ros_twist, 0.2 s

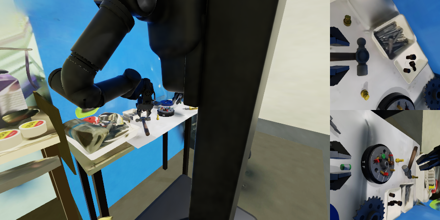R 263 -344 51, -9 82 -57, 99 11 0, 23. L 220 15 69, 44 -24 -86, -57 -82 -6, 35. Camera -402 537 393, 62 -70 -35, -75 -66 0

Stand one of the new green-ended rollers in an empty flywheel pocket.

right_twist: {linear: {x: 0.002, y: -0.001, z: 0.000}, angular: {x: 0.00, y: 0.00, z: 0.00}}
right_gripper: {position: 0.024}
left_twist: {linear: {x: 0.000, y: 0.000, z: 0.000}, angular: {x: 0.00, y: 0.00, z: 0.00}}
left_gripper: {position: 0.036}
